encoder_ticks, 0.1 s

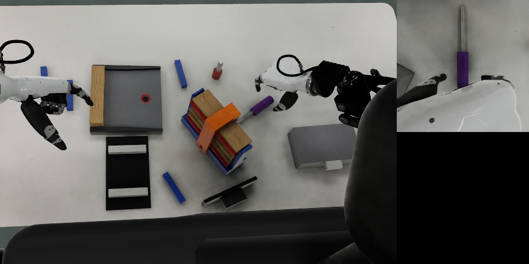R joints 64 -22 -12 64 -96 2 -2, 456 -144 33, -15 21 -97, 83 56 -1, 55, tips -36 107 225, -28 178 203, -40 120 159, -60 125 150, -80 130 142. L joints -51 69 -20 -79 86 -37 -35, 318 287 177, -45 -68 -57, 89 -38 -25, 93, tips 34 83 226, 22 197 199, 41 123 159, 61 128 151, 82 134 144. Camera 5 181 879, 39 -16 -91, -6 -99 14
2780,1800,1916,2780,951,2074,2027,55,-36,107,225,-28,178,203,-40,120,159,-60,125,150,-80,130,142,1471,2830,1821,1145,3023,1627,1644,93,34,83,226,22,197,199,41,123,159,61,128,151,82,134,144

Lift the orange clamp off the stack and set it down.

2788,1788,1920,2792,955,2078,2030,63,-35,106,225,-28,178,203,-40,120,159,-60,125,150,-80,130,142,1471,2830,1821,1145,3023,1627,1644,93,34,83,226,22,197,199,41,123,159,61,128,151,82,134,144
